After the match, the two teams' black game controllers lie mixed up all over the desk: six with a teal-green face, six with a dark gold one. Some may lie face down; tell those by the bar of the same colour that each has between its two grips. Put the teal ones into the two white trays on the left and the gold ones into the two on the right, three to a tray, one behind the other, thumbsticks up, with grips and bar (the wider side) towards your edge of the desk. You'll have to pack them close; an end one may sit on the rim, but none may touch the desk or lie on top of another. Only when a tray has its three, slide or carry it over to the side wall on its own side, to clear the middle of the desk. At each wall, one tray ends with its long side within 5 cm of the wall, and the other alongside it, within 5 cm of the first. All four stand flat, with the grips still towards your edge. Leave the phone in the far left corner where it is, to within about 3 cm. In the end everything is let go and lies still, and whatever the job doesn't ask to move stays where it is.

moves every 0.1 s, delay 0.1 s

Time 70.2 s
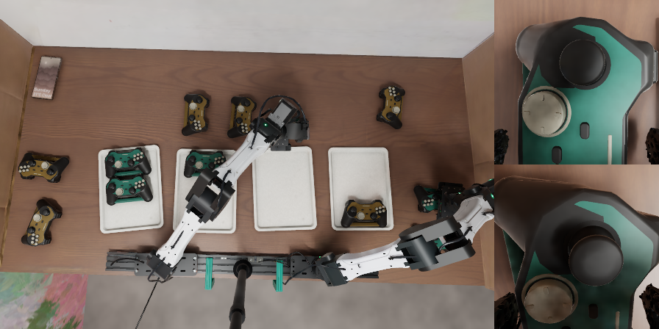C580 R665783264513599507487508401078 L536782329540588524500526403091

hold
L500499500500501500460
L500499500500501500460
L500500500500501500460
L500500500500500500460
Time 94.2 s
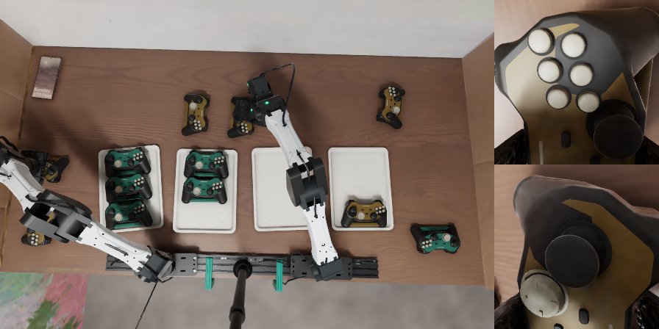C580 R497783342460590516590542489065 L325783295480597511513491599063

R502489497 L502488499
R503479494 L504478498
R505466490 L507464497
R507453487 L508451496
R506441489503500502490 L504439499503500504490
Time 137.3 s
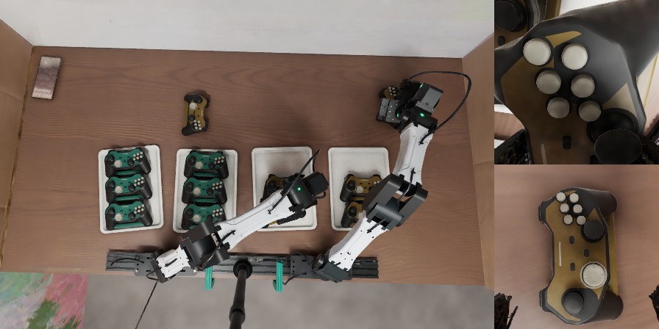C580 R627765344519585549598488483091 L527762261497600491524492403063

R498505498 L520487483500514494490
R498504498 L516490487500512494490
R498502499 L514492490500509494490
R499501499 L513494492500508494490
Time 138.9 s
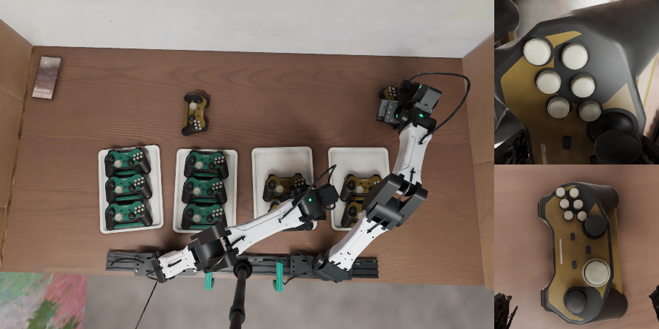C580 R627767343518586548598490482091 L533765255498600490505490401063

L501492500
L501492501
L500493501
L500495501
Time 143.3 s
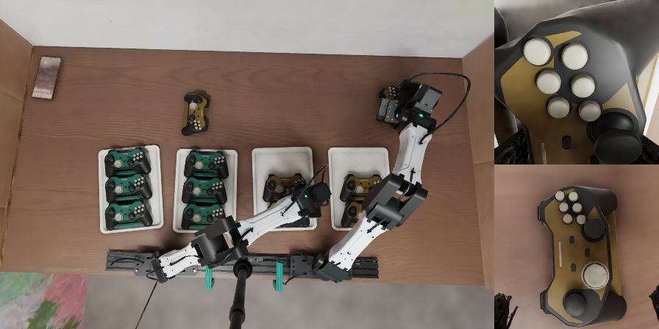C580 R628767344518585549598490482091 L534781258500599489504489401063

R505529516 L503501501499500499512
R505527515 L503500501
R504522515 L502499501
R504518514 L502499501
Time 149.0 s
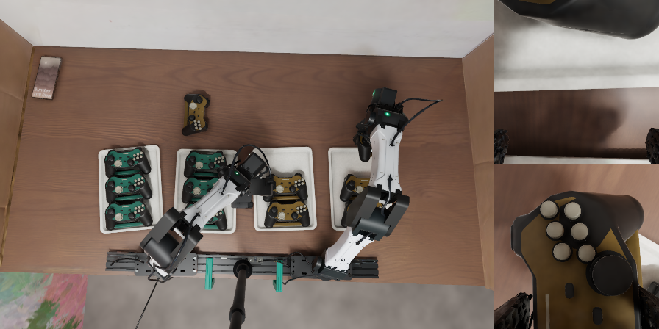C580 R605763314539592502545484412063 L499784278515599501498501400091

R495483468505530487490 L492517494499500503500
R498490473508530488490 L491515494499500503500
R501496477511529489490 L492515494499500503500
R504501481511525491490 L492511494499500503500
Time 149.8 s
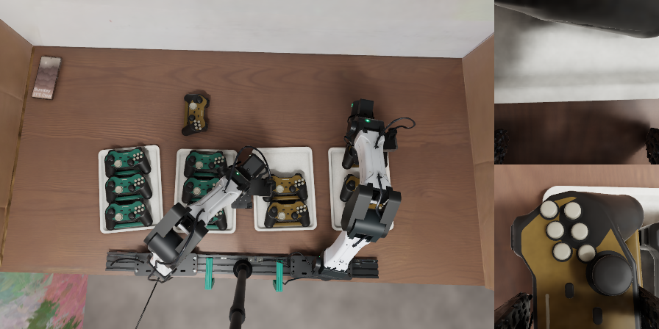C580 R601771305546589492502490401063 L499788278514599500498500400091

R505500490502502494490 L492506494
R505499491501501495490 L492505494
R505500491500501495490 L492505495
R505499492501500495490 L493506494
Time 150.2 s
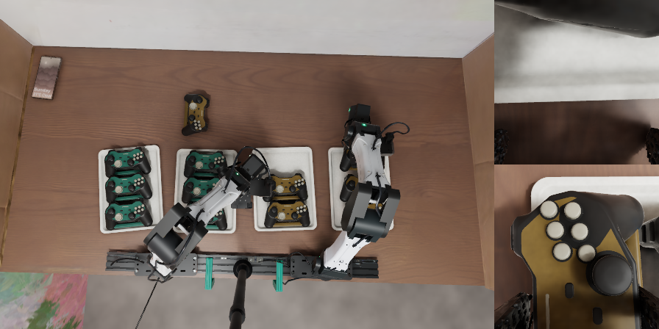C580 R601775304546588492500491400063 L499788278515599500498501400091

R505500492500500495490 L493505494
R505498490499500495490 L493505495
R505497492499500495490 L493505495
R505498492499500495490 L493505494
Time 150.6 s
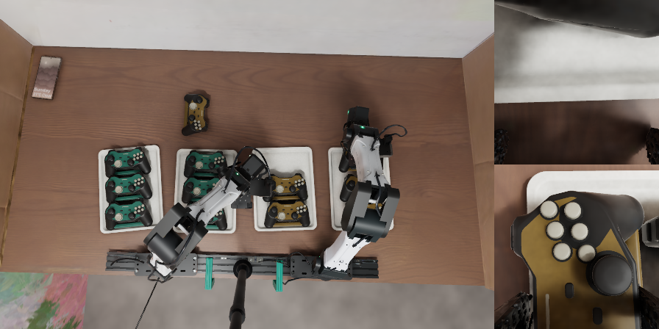C580 R601778303546588493500492400063 L499788278515599500498500400091

R505497492499500495490 L493505494
R505499491499500495490 L493505495
R505500491499500495490 L493505494
R505499492499500496490 L493505494
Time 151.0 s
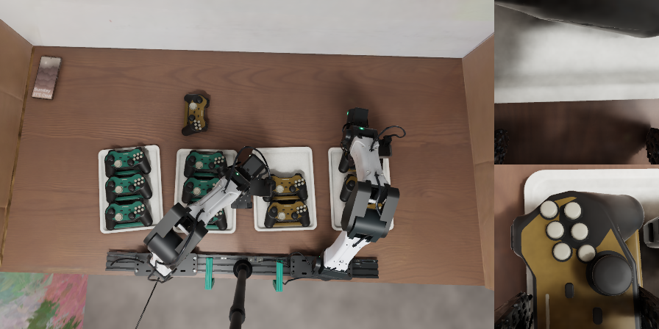C580 R601779303548588493500492400063 L499788278515599500498501400091

R504497493499500497490 L493505494
R504496493499500497490 L493505494
R504496493499500497490 L493505495
R504496493499500497490 L493505494
R504495494499500497490 L493505494
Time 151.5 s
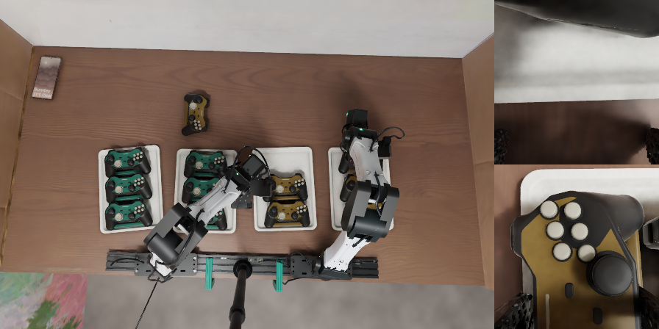C580 R601780302548588493500492400063 L499788278515599500498501400091

R504494495499500497490 L493505494
R504493497500500497490 L493505495
R503493498 L493505495
R502493499 L493506494
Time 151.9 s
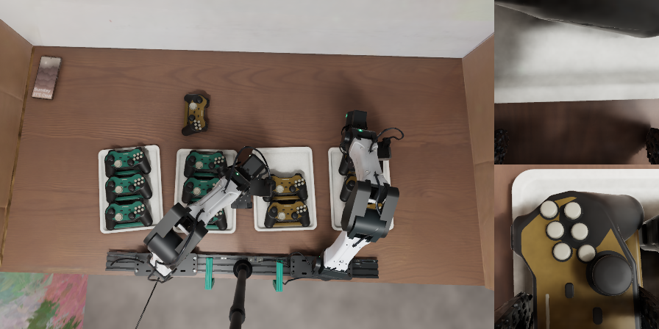C580 R601780301549587492500490400063 L499788278515599500498501400091

R501494501 L493505494
R500496500 L493505494
L493505495
L493506494
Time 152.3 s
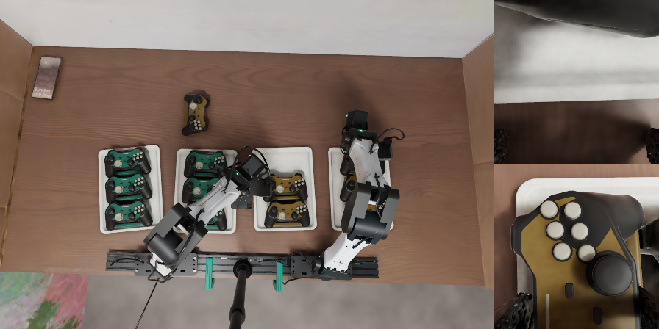C580 R602778301550586493500492400063 L499788278515599500498500400091

L493505494
R500503500 L489502494
R500506500 L486498495
R500509499 L481499495500500505500
R500512500499499500490 L479499496500501506500
R499510500 L475498497501501508500
R499509499 L471498498501501510500
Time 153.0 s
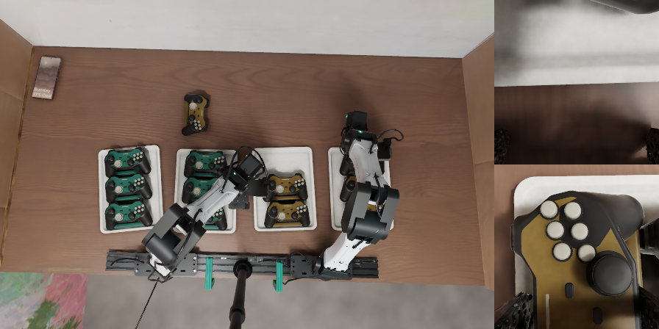C580 R602780301550586493500492400063 L495788277512599499499499400091

R500508499498500501514 L469498499502501511500
R500508500498500501514 L466498500502500512500
R500508500498499500512 L466498501502500513500
R499508500 L465497501502500513500
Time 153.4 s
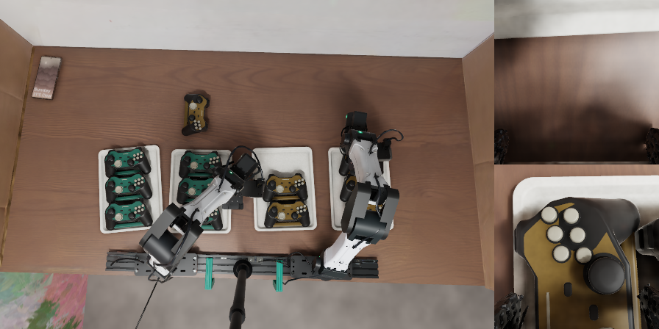C580 R602779301551586493500492400076 L489788277504600498498498400091

R496497500 L466497501502500511500
R494486499 L465497501503500509500
R492473502 L461497501503501508500
R490460509 L458497501503502507500
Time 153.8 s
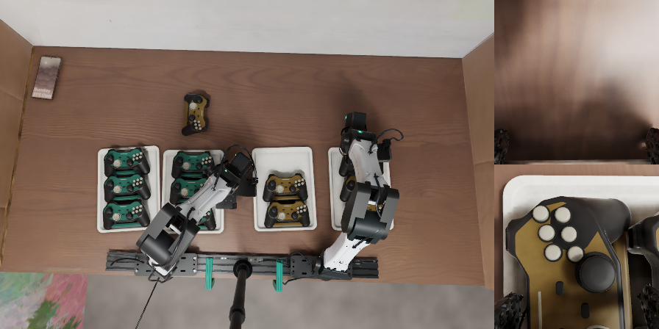C580 R601778299550586489500487401076 L481788277499600498500498400091

R483455512505498502500 L458497502503503506500
R476456514507497504500 L458497502503503506500
R467468516507494506516 L458497502503503506500
R459481517507492509516 L457497501502503506500
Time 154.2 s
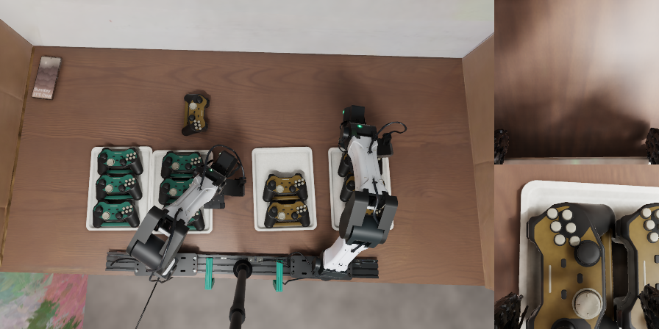C580 R596766301550586491506487401084 L471788278499600498500498400091

R453489516506490511508 L457498501502503507500
R451492515505489512500 L457498501502503507500
R451491514505488513500 L458498500502503507500
R451490514505488513500 L457498499502503506500
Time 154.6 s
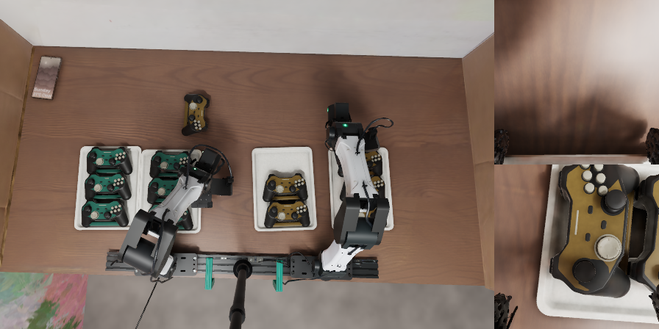C580 R582766305544590499519490402091 L461788278499600498499498400091

R450489514505487512500 L457498499502503506500
R449489515505486512500 L457498499502503506500
R449489515505486512500 L459498499501503507500
R450489515506486512500 L459498499501503507500
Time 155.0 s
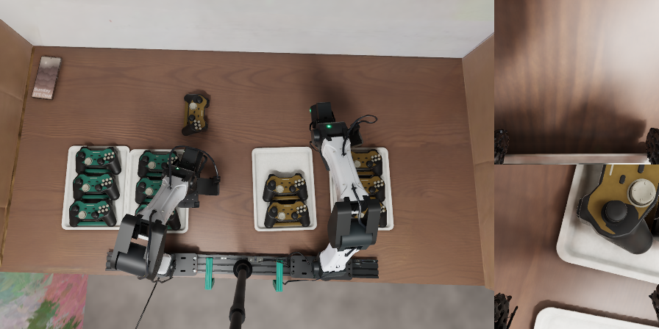C580 R570765307537593505531493405091 L452787278499600499499499400091

R449488516507486512500 L459498499501503507500
R448488516507485512500 L458498498502503507500
R448487515507485511500 L458498498502502507500
R448487515507485511500 L458497498501503507500
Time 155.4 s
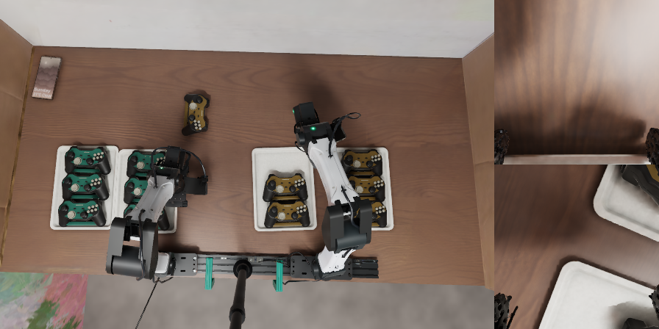C580 R554765311527595514546500411091 L441788279499600499499499400091

R448487515507485511500 L459497499501503507500
R448487515507485511500 L459497499501503507500
R448488514506485510500 L459497498501503507500
R448489513506485510500 L459497499501503507500
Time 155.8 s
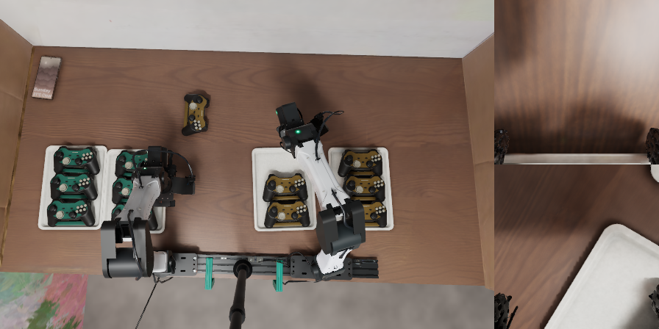C580 R540763315518595524559509420091 L431787279499600499499499400091

R448491513506484509500 L459497499500503507500
R448495512505484509500 L459497499500503507500
R448497512505484508500 L459497501500503507500
R448499511504484507500 L458497503500502507500
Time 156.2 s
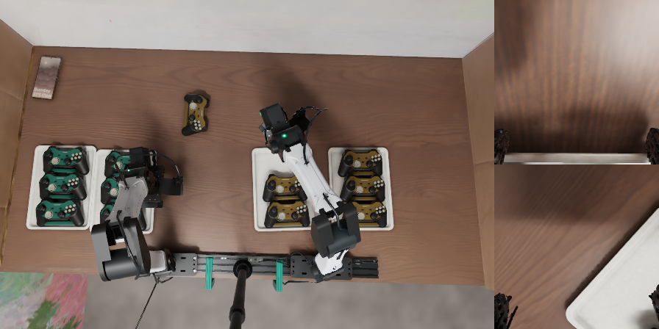C580 R525760320508593535569520431091 L422788278499600499498499400091

R448502510504484506500 L461497504500502507500
R448502510504484506500 L463496504500502507500
R448501510505484506500 L470496504501502507500
R449501510505484505500 L475496504501502507500
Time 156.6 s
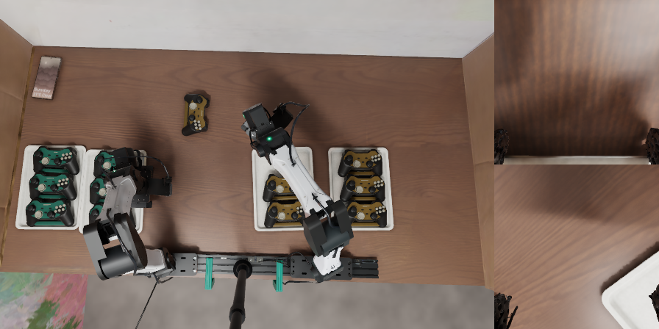C580 R511759323499590543578528443091 L414788279499600499498499400091

R449501509505485505500 L481496505500502506500
R448501509506485504500 L484496505500501506500
R448501509506484504500 L489495505501501506500
R448501509506484504500 L493493505501501506500
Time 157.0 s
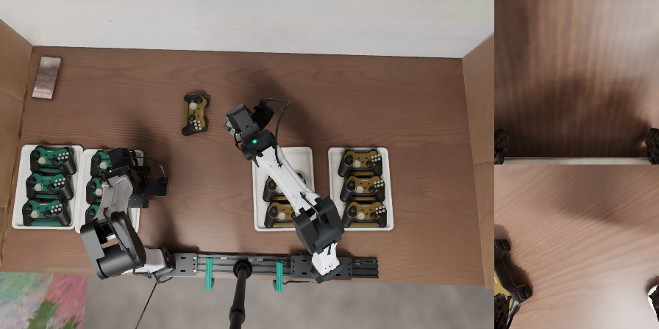C580 R498759327491587549583534456091 L413788278499600499497499400091

R451501509506485503500 L498491505501501506500
R453501508506486503500 L504488505501501506500
R456502506506487502500 L505479505501500506500
R459502506506487502500 L506470506502500504500
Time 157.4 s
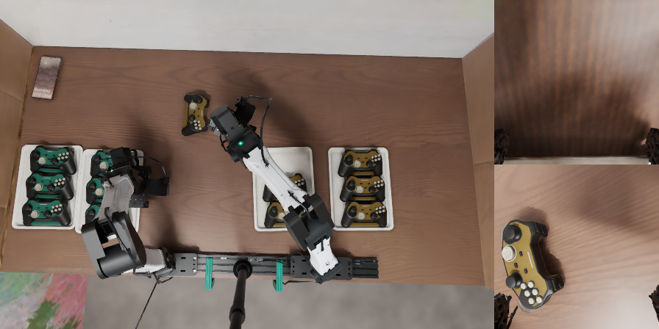C580 R483758330482581556587539472091 L413787278495600497496497400091

R463502506505488501500 L506460509504499504500
R465502506505489501500 L507455512506499503500
R467502506505490501500 L509452512506499503500
R469502505504491501500 L509453511506499503500
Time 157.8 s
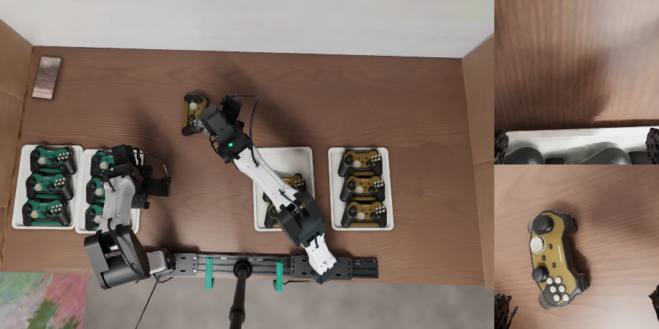C580 R474757332476577559589541483091 L416776277495600496496496400091

R472504504504492501500 L508453511505499503500
R475504505504493501500 L507456510505499503500
R480505503502494500500 L505466510505499503500
R482506503502495500500 L505470508505499502500
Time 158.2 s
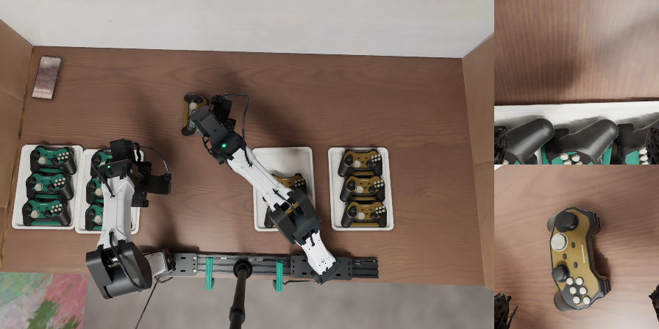C580 R468757334472575561590542489091 L418765278494600497496497400091

R483507503502496500500 L505472506504499502500
R484508503502496501500 L505472506505500502500
R487508502501496501500 L504478507505500502500
R488510502501496500500 L505482506505500502500
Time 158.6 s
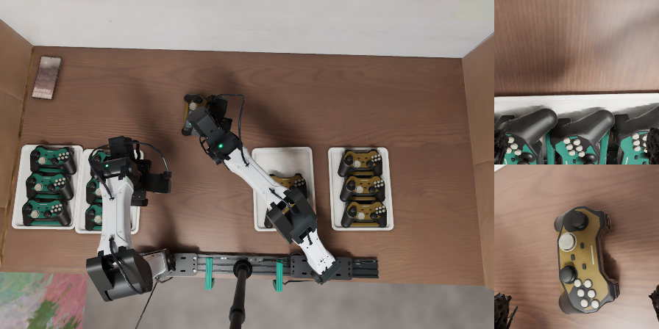C580 R466758335471573562590543492091 L419759278494600497497497400091

R488513501500496500500 L506485505504500502500
R489514500500497500500 L506485505504500502500
R490515500500497500500 L504486505504499502500
R491516499 L502487505504499502500
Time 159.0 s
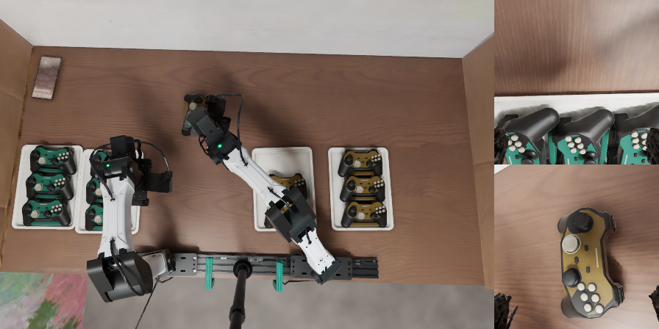C580 R464758335470571563590544494091 L420759279494600497496497400091

R493518498498497499500 L502488504504500502500
R494523497497497498500 L502488504504500502500
R495525496497497498500 L502488504504500502500
R495522496497498498500 L501490504504500501500
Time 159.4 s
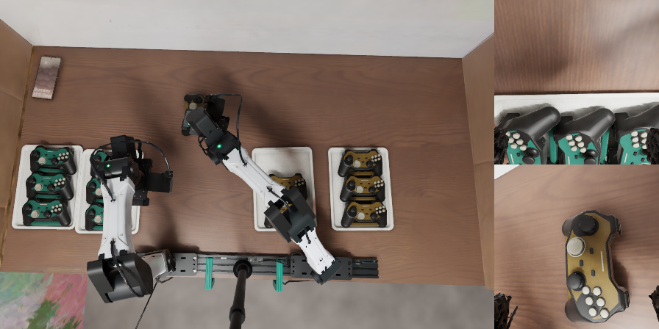C580 R464759336469571564590544495091 L421757279494600499497499400091

R495520496497498498500 L501495502
R495519496497498498500 L501498501
R495519496497498499500
R495517496498498499500
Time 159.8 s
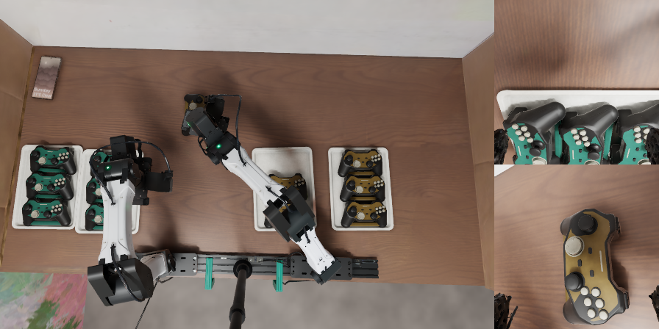C580 R464760336470571564590544494091 L421756280493600501497501400091

R495516496498497499500
R497515496497498499500
R498512496498498499500
R498507497
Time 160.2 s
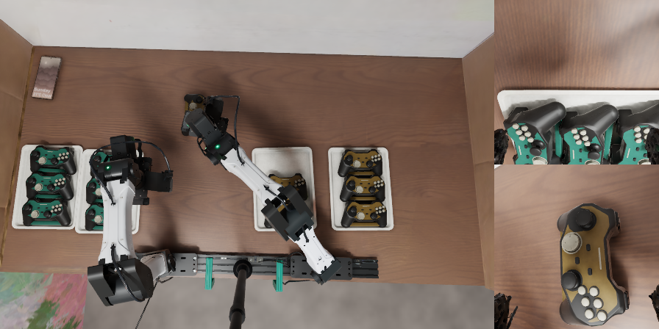C580 R463764336470572563590542494091 L421756280493600501497501400091

R498502498
R498500499
hold
hold
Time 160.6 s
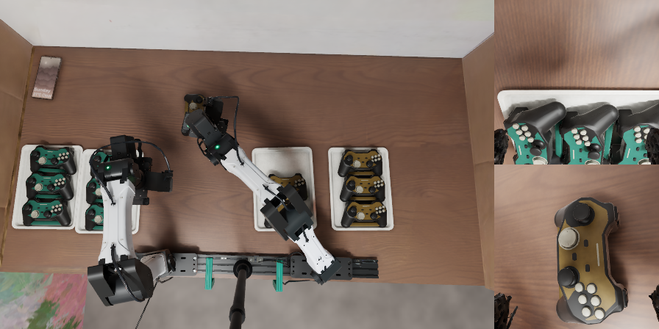C580 R463764335469572562590542495091 L421755280493600501497501400091

hold
hold
hold
R498506503
R496512505
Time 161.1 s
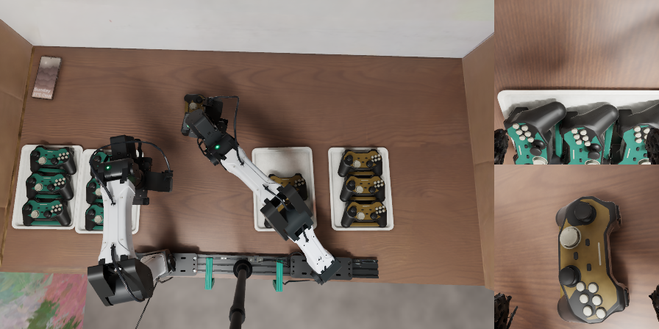C580 R462764335469572562590543496091 L421755280493600501497501400091

R494519508
R493521510
R491514513
R489506516502501503500
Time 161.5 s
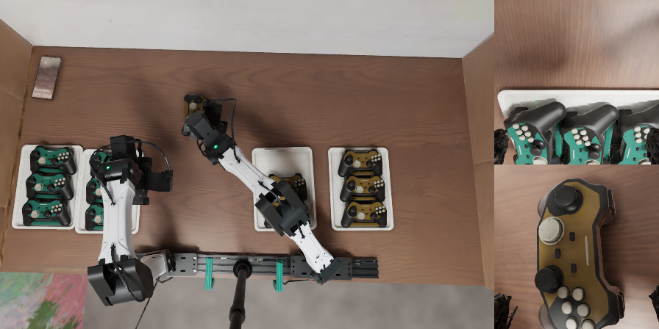C580 R462776336471575559591540495091 L421755280493600501497501400091

R488499518503501503500
R489498519503501503500
R490498518503501503500
R492499516503501503500
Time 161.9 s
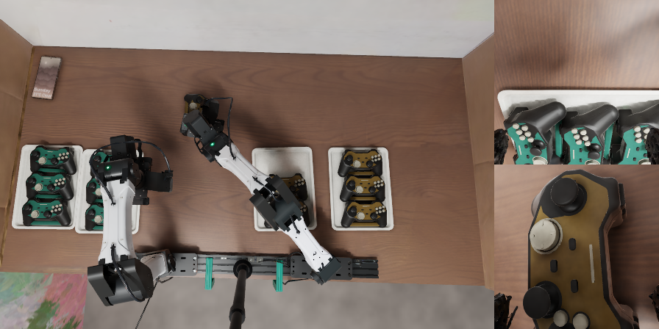C580 R458780340470574560591541495091 L421755280493600501497501400092

R494495513502500502500
R495493513502500502500
R494491513503500502500
R495492512502501502500
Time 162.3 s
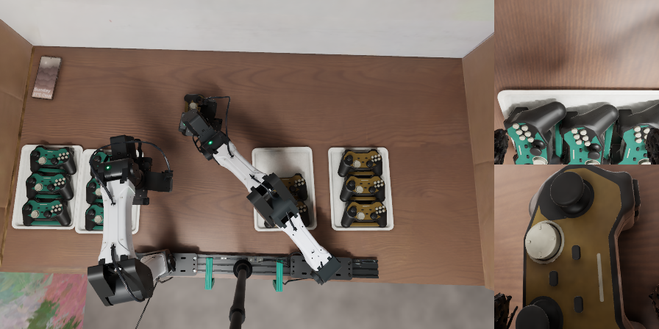C580 R456782341469574560591542496091 L421755280493600501497501400092

R497495511
R497495511
R498495511
R499496511
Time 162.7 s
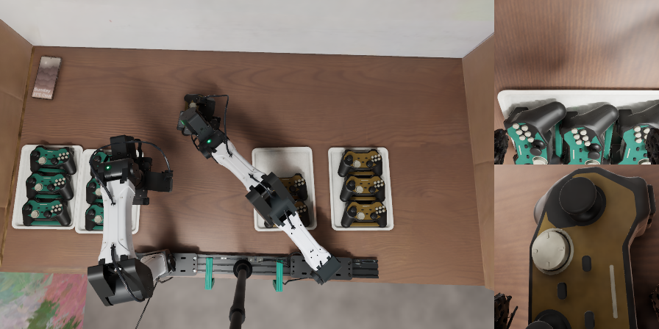C580 R455783343469573561591542496091 L421755280493600501497501400092

R500496509
R501496508
R502496507
R502496507
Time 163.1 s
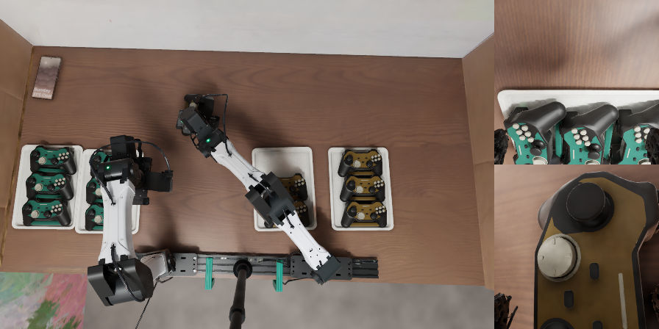C580 R454783344468573561591542496091 L421755280493600501497501400092

R502497506
R502496506
R503496506
R503497505
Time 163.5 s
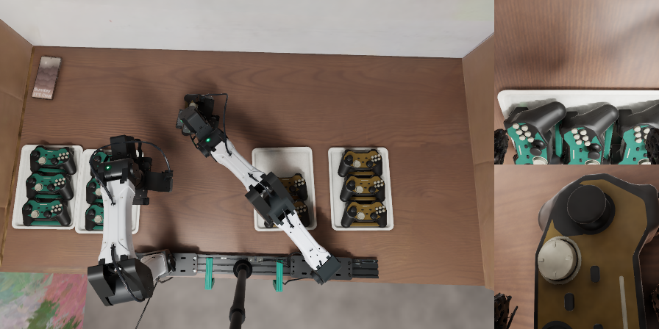C580 R455783344469573561591542496091 L421755280493600501497501400092

R502497503
R500497502
R499497500
R498497500
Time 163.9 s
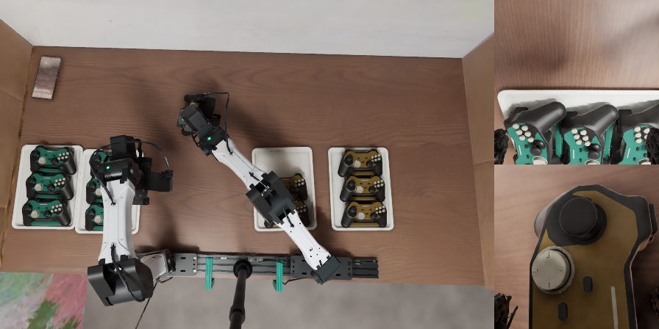C580 R455783345469573561590542495091 L421755280493600501497501400092

R499498500
R499498500
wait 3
R499499500501500500460
R499499500501500500460
R499499499501500500460
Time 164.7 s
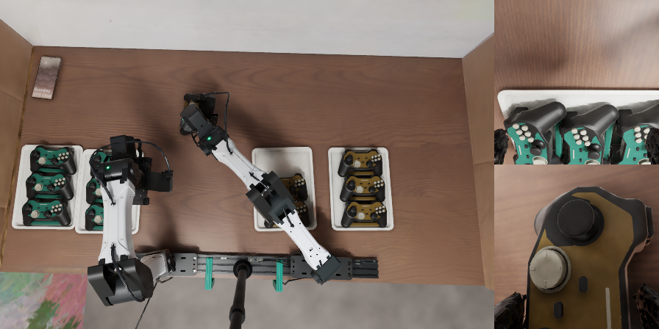C580 R455783345469573561590542496069 L421755280493600501497501400092

R500499499500500500460
R500499500500500500460
R500499500500500500460
R503489496
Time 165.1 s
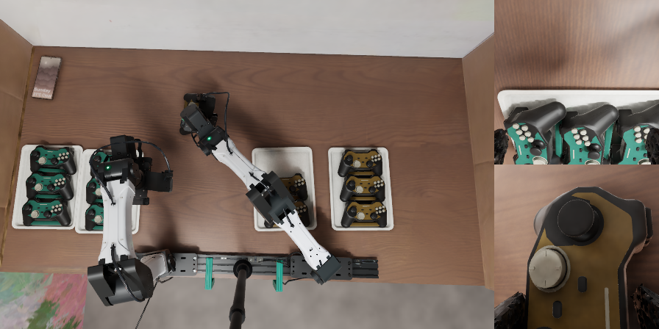C580 R455783345469573561590542496067 L421755280493600501497501400092

R506479493
R509466489
R511453487
R511441487
R510430489504500503490
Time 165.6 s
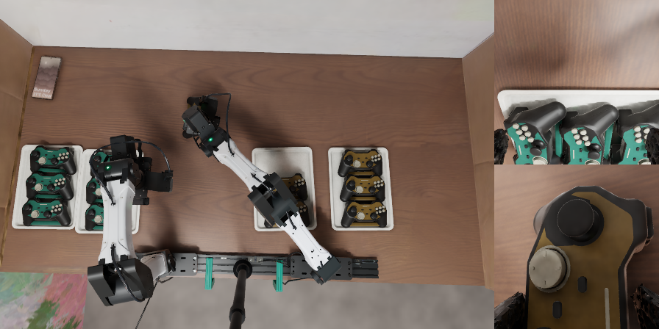C580 R459780341472576558592539494067 L421755280493600501497501400092

R512426489506495501490
R515428488507490497490
R523444484505483494490
R531458483502478492490
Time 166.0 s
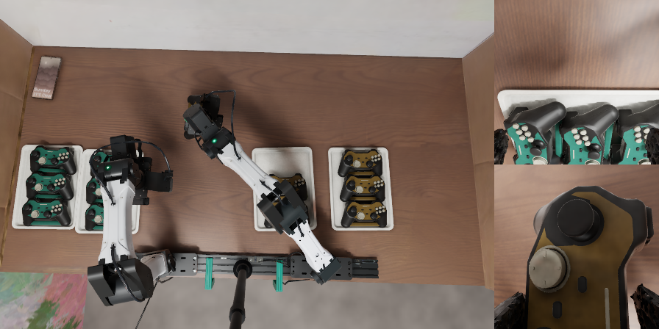C580 R463764336470576558593536501067 L421755280493600501497501400092

R540470484499475491490
R542475484499473492490
R539476482499470494490
R536475479499468496490
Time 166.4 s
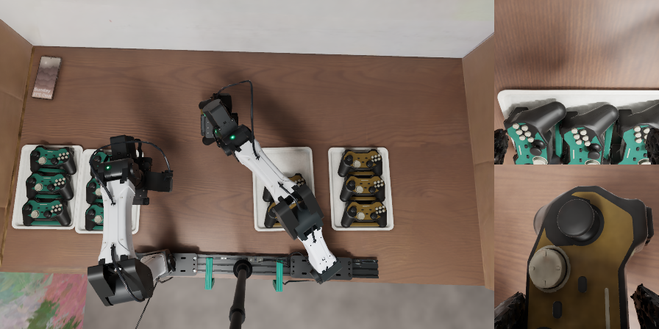C580 R478763332468583545595526519067 L421755280493600501497501400092

R533474478500467498490
R533475478501467500490
R533476477501466501490
R533477476501466502490
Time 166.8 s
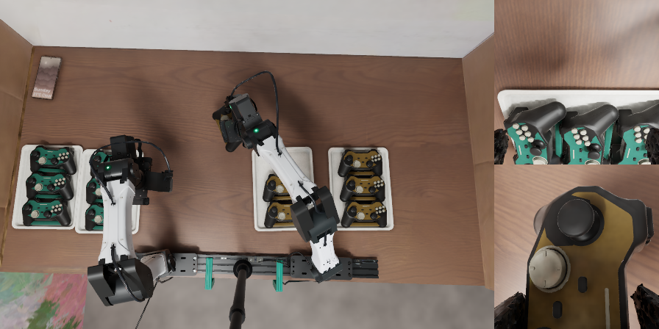C580 R492762326462588529587524542067 L421755280493600501497501400092

R532478476502466504490
R531478476503465505490
R531478476504465507490
R531478477504465509490
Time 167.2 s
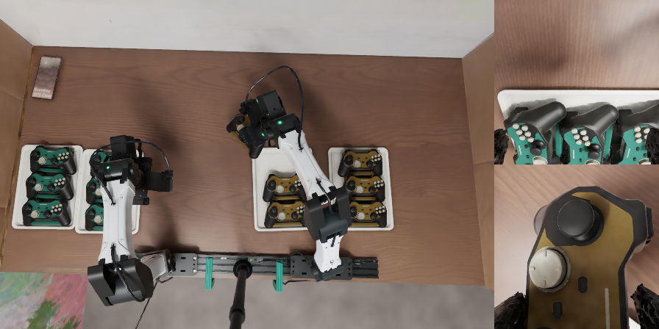C580 R504762321457589514575527561067 L421755280493600501497501400092

R531478478505466511490
R530477480507466513490
R528477484508466515490
R527478486509466516490
